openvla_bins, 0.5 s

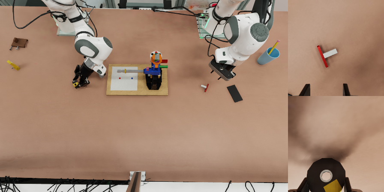R -423 -82 974, -67 56 48, 48 83 -29, 53. L 414 -122 890, -2 32 95, -65 -72 23, 50. Camera 936, 0 -32 -95

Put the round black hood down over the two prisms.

128 128 128 128 128 128 37 128 128 128 128 128 128 145
